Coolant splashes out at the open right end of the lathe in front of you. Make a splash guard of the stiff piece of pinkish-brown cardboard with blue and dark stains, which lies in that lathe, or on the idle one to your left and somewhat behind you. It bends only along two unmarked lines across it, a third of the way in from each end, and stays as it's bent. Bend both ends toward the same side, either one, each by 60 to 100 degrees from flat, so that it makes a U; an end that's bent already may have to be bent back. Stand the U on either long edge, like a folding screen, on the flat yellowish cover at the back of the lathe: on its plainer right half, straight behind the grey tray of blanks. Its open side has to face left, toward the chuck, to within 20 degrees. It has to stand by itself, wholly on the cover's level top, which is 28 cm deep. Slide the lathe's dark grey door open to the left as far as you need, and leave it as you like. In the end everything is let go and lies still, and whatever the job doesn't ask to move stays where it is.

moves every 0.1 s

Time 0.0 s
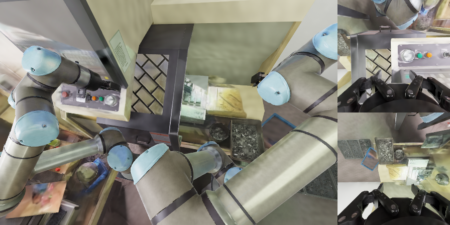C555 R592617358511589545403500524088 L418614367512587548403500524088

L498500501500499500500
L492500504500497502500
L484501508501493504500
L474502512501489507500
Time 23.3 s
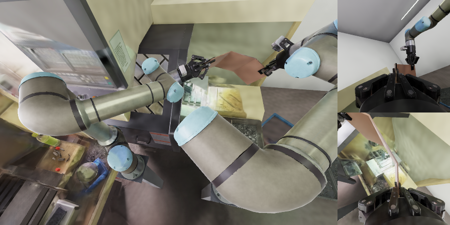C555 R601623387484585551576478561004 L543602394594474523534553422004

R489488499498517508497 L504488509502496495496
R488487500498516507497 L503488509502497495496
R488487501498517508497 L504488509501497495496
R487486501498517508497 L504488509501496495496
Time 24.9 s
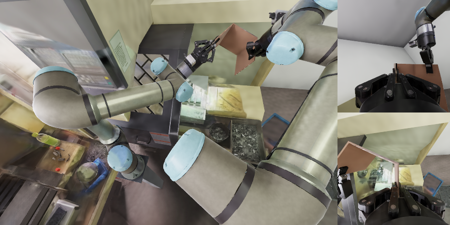C555 R583603391495585552597517482004 L548585409578451539561544434004

R487483510499516508497 L506486508500496495496
R487483510499516507497 L506486508500496495496
R487483511499516507497 L506486508500497495496
R488482512499516507497 L506485508500497495496
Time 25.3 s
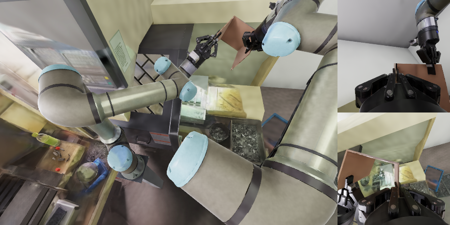C555 R578597395498586552589525462004 L549580413573447543567540437004

R491485510499513506496 L505488506500498497496
R493489507500510505496 L504490504500498497496
R496495504500505503496 L503494501
R498497503 L502497500
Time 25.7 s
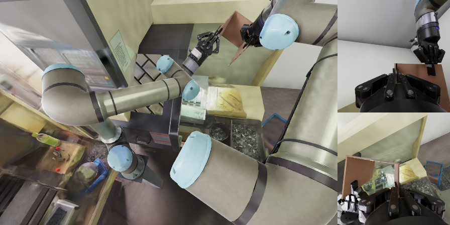C555 R576593397499586551583529453004 L550578415570445545569538439004

L501499499
L501499498
L501499498
L501499498
L501499498
L501499498
L501498498500501500540
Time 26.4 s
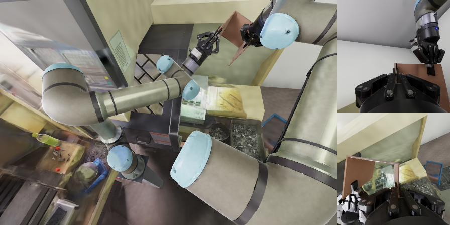C555 R576593397499586551583530453004 L550578415570444545570538439004

L501498498500501500540
L501498497500500500540
L500497498500500500534
L499494495500500500521
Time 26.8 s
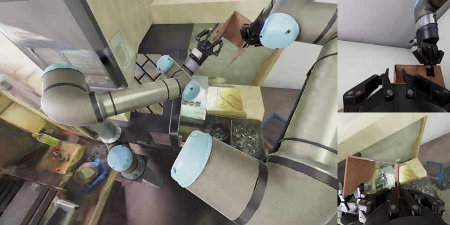C555 R576593397499586551583530453004 L551577414570445545569538438048

L497493493500500500508
L492483485
L489479480
L481471479
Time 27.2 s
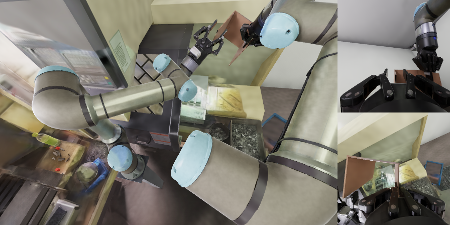C555 R576593397499586551583530453004 L548571408570444545569538439052

L475469482
L469469488
L469471492
L479483498
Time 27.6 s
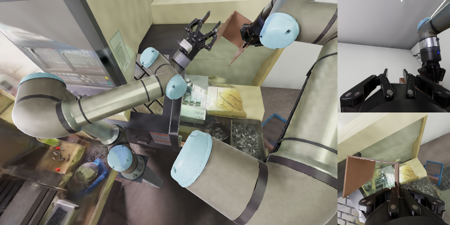C555 R576593397499586551583530453004 L537561404570444545569538439052

L491491499
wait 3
R504504503499501500497
R515515513497505502497
R533532528494511505497
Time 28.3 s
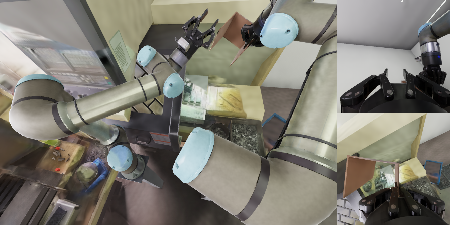C555 R579596400499587549581530449004 L536560404570444545569538439052

R550551541490518509497
R563569550487523510497
R571587553485527511497
R575604553484529511497
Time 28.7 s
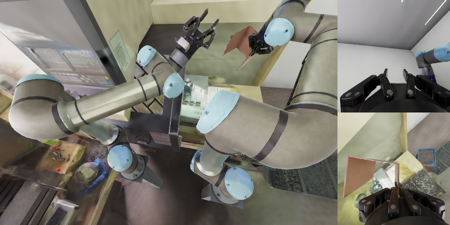C555 R601623418500594535558528424004 L536560404570444545569538439052

R576618548483531510497
R573628541482532509497
R566633531483531507497
R557631521484529506497
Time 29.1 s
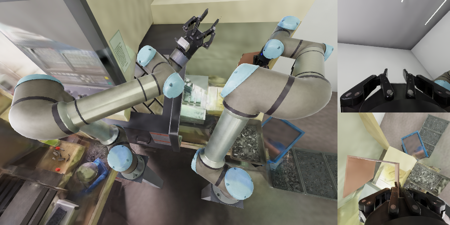C555 R626669432499599514521514403004 L536560404570444545569538439052

R546622511485526504497
R536606505487522502497
R526583500490516501497
R515552499494510500497
